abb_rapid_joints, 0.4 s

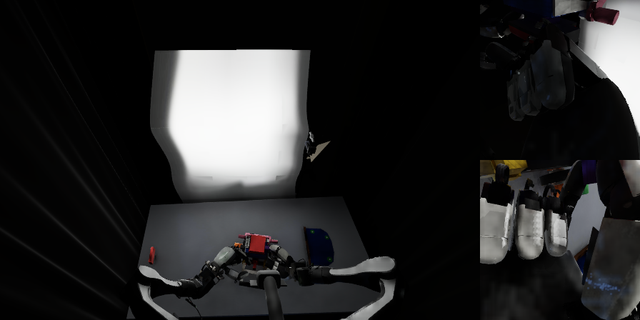R joints -45 -58 40 127 36 -12, 407 -98 124, 95 31 -1, 0 1 100, 11, tips 31 93 73, 33 55 78, 25 75 10, 40 75 -2, 55 74 -17. L joints 62 -66 55 -5 -66 24, 319 22 141, -36 -93 12, 93 -33 18, 24, tips 35 -99 69, 35 -48 71, 16 -73 11, 31 -72 -3, 44 -72 -18. Camera -56 55 1193, 70 -2 -71, -4 -100 -2
T_ROB_R: MoveAbsJ [-45.5,-57.9,39.5,127.4,35.8,-12.5], vmax, fine, tool0;
T_ROB_R: g_MoveTo 11.4;
T_ROB_R: Set_thumb [31.0,93.1,73.0];
T_ROB_R: Set_index [32.8,54.8,77.6];
T_ROB_R: Set_middle [24.8,74.8,9.9];
T_ROB_R: Set_ring [40.1,74.7,-1.6];
T_ROB_R: Set_little [55.1,74.2,-17.5];
T_ROB_L: MoveAbsJ [62.0,-66.2,54.5,-5.1,-65.7,24.0], vmax, fine, tool0;
T_ROB_L: g_MoveTo 24.5;
T_ROB_L: Set_thumb [35.0,-99.1,69.1];
T_ROB_L: Set_index [34.7,-48.0,70.8];
T_ROB_L: Set_middle [16.2,-72.7,10.9];
T_ROB_L: Set_ring [30.5,-72.4,-3.5];
T_ROB_L: Set_little [43.9,-71.9,-17.8];

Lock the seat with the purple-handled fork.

T_ROB_R: MoveAbsJ [-45.3,-58.2,39.7,127.5,35.8,-12.5], vmax, fine, tool0;
T_ROB_R: g_MoveTo 24.0;
T_ROB_R: Set_thumb [31.1,93.2,73.1];
T_ROB_R: Set_index [32.8,54.7,77.7];
T_ROB_L: g_MoveTo 31.5;
T_ROB_L: Set_thumb [35.1,-98.3,68.9];
T_ROB_L: Set_index [34.7,-48.4,70.6];
